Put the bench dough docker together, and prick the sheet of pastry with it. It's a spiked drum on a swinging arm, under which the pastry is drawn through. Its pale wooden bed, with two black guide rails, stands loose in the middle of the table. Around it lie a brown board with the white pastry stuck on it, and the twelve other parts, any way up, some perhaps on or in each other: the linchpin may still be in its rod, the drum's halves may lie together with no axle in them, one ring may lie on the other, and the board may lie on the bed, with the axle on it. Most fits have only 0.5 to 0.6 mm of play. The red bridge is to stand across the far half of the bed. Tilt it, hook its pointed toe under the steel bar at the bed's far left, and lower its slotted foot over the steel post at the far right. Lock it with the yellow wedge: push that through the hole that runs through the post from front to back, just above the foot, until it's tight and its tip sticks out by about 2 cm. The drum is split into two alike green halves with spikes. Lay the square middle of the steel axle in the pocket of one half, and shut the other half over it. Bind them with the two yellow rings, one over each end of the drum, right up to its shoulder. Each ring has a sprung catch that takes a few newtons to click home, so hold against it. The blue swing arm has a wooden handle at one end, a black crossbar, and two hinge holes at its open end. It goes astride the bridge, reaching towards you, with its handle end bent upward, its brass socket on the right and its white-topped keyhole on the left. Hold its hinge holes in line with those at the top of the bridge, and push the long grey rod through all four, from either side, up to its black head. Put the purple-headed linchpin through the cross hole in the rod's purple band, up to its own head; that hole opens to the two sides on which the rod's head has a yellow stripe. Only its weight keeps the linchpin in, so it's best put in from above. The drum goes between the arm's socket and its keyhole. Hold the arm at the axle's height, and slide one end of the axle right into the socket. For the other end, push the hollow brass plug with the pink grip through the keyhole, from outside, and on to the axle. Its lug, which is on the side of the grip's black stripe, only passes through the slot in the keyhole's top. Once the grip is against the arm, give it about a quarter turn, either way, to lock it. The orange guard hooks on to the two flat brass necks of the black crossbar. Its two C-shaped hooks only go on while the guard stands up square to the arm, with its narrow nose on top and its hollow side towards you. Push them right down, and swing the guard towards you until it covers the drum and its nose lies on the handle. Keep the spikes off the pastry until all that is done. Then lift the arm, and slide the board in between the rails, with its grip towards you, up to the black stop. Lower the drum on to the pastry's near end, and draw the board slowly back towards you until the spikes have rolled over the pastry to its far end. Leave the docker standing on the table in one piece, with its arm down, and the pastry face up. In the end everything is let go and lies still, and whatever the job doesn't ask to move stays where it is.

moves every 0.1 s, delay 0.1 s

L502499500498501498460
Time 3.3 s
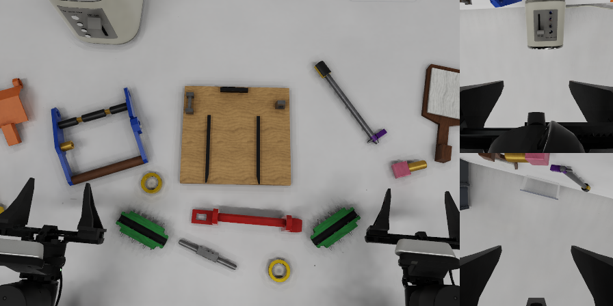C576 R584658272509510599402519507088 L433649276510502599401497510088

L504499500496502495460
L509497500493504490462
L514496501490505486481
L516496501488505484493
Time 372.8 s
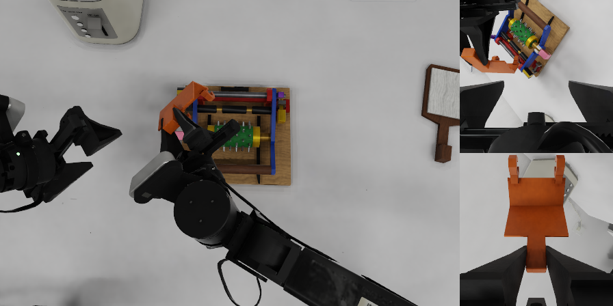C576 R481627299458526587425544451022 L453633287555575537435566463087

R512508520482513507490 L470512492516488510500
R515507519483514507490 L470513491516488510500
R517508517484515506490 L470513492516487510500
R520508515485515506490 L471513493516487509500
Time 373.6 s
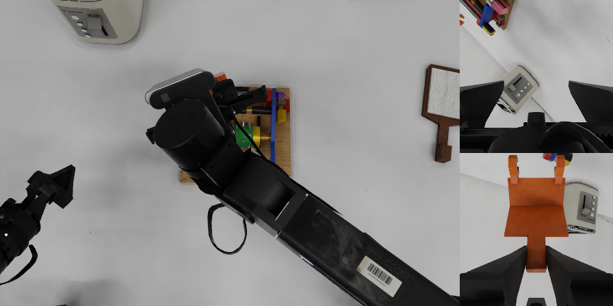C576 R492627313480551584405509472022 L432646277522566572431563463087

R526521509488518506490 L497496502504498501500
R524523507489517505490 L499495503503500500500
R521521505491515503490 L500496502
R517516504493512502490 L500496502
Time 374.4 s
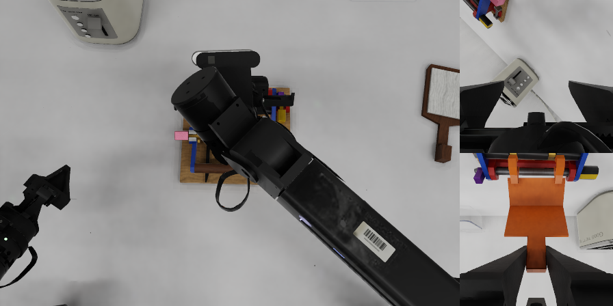C576 R505636318497564576400494501022 L430646277519563575431563464087

R504510504499502499490
R503509504
R502510505
R502508504
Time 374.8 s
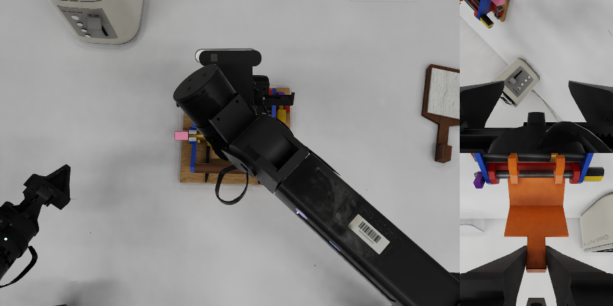C576 R505639319498565576400494503022 L431646277519563575431563465087

R501508502
R501507501
R501506500
R501506500
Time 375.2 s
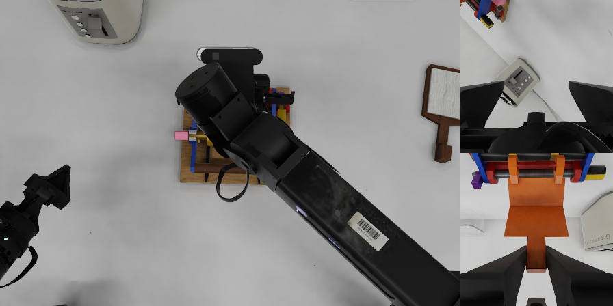C576 R505639320498564576400493504022 L431646277519563575431563465087

R501506500
R501505500
R501504500
R501503500
R501502500
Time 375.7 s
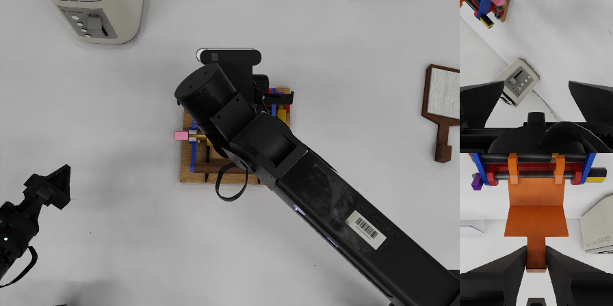C576 R505640320499565576400494503022 L431646277519563575431563465087

hold
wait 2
R501501500
R501503500
R500504500
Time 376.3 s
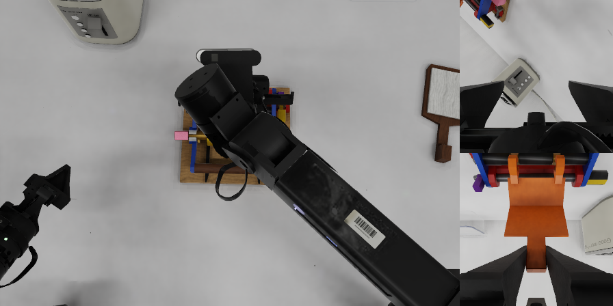C576 R506641320499566576400495503022 L431646277519563575431563465087

R500503502
R500502503
R500502502
R500503502
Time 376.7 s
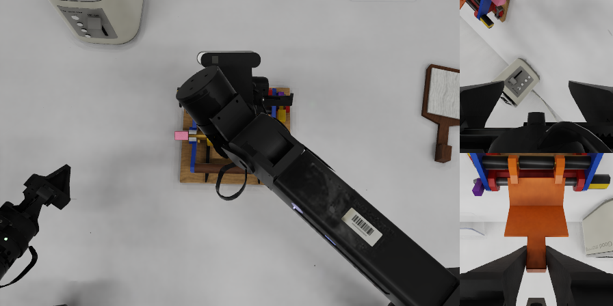C576 R506643320499565576400495504022 L431646277519563575431563465087

R500503502
hold
hold
hold
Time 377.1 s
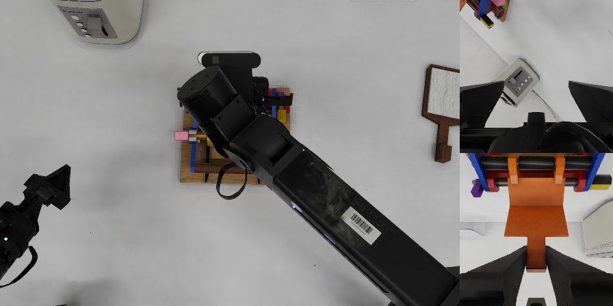C576 R506644321499565576400495504022 L431646277519563575431563465087

hold
R499503501
R499506502
R499507503
R499507503
R499504502
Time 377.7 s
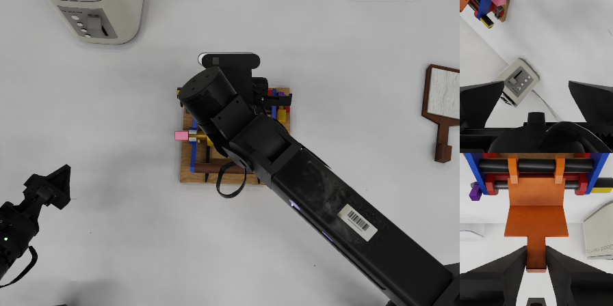C576 R506646322500565576400495504022 L431646277519563575431563465087

hold
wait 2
R499500495506500500490
R499498489512500500490
R500497485517501499490
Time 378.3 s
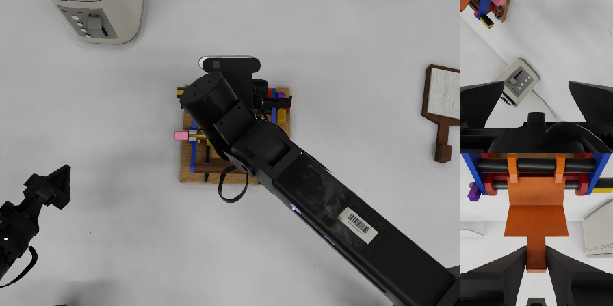C576 R506646321499561579400494503022 L431646277519563575431563465087

R500498483519501499490
R500501480515501499507
R500503478510500500500
R500507474502500499500
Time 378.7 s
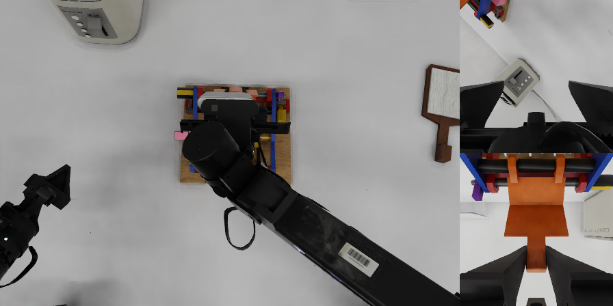C576 R506646314500542591400495503022 L431646277519563575431563465087

R500510471497500499500
R501514471494500500500
R501517472493500500500
R501521474493500500500
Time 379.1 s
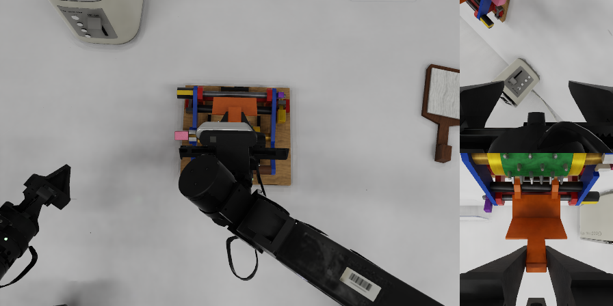C576 R505650304500544590400495503022 L431646277519563575431563465087

R501523475493500500500
R501525478493500500500
R501525481493500500500
R501518487495500500500
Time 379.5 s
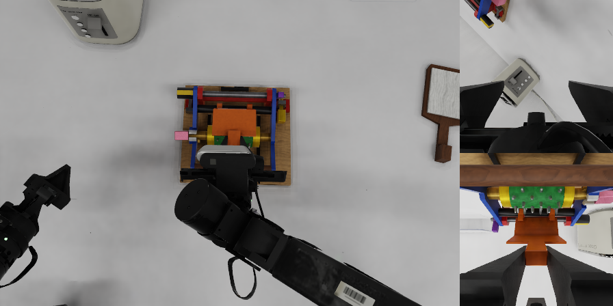C576 R505658296500550587400495503022 L431646277519563575431563465087

R501516490496500500500
R501515491496500500500
R501515492496500500500
R501510494
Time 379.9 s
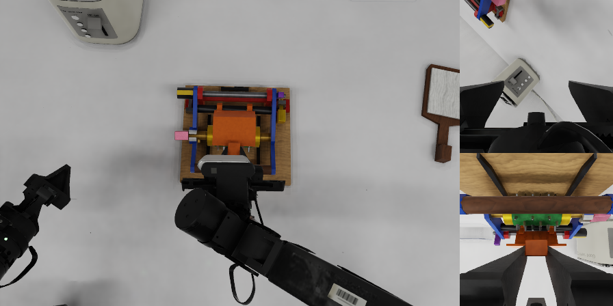C576 R505663293500553585400495503022 L431646277519563575431563465087

R501509495
R501509496498500500500
R501509496497500500500
R501506497
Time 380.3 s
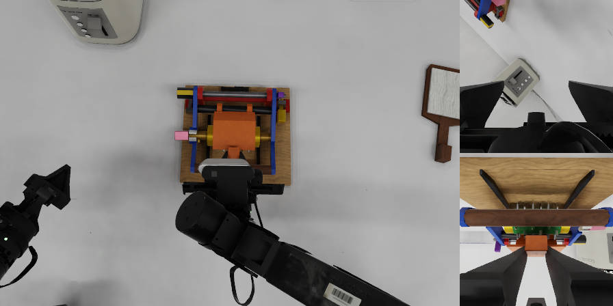C576 R505666292500555584400495503022 L431646277519563575431563465087

R500507496
R500509495
R501508496497500500500
R501505497
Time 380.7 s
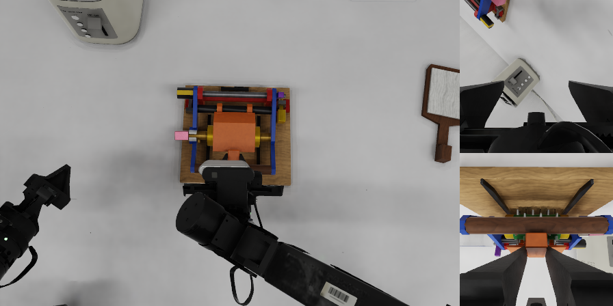C576 R505668291500556583400495503022 L431646277519563575431563465087

R501503497
R500503497
R500503497
R501503497
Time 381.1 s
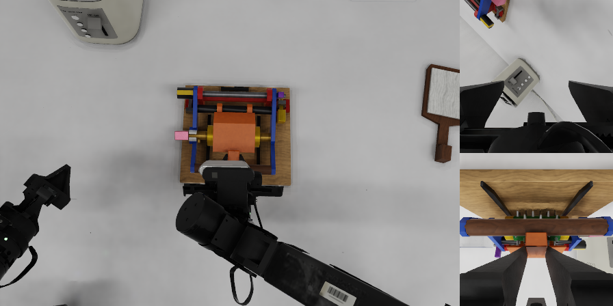C576 R505669291500556583400495503022 L431646277519563575431563465087

R501503498
R500502498
R500502498
R501502499
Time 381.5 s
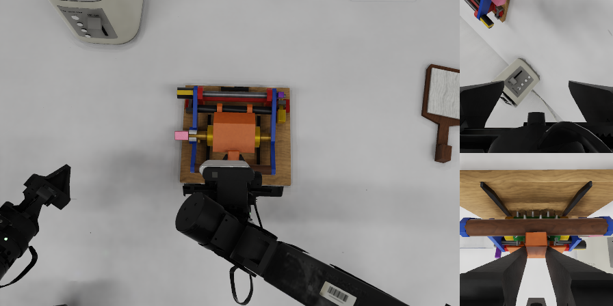C576 R505669291500557582400495504022 L431646277519563575431563465087

R501502499
R501502499
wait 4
R500501499500500499519
R500501499500500499519
R499495503502501500511
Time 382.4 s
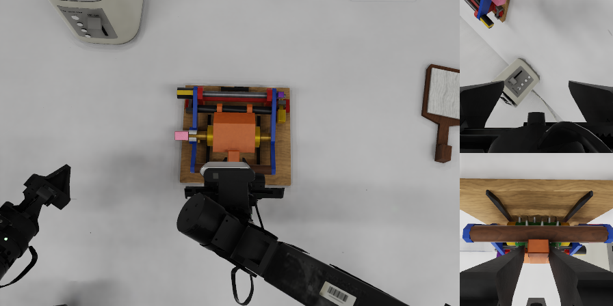C576 R506671290500560580400497503034 L431646277519563575431563465087

R497491504504501502500
R498492504503501502500
R499494503503501501500
R500496502
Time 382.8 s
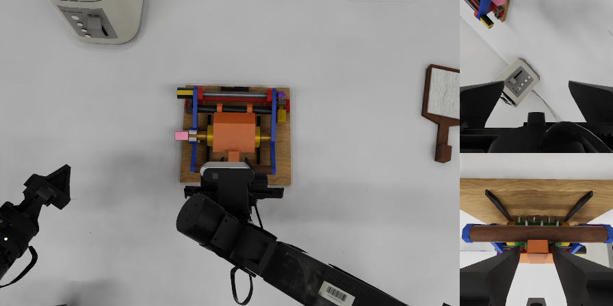C576 R505670290500559581400496503040 L431646277519563575431563465087

R500497501
hold
hold
hold
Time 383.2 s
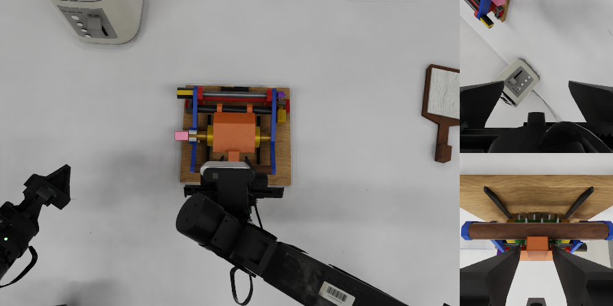C576 R505669291501557582400495504040 L431646277519563575431563465087

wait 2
R500497495 L496500500500498502500
R500494490 L492501500500496503500
R501486482 L485502500499493506500
R503481478 L480503500499490508500
R511474489497502499500 L481502500499491508500
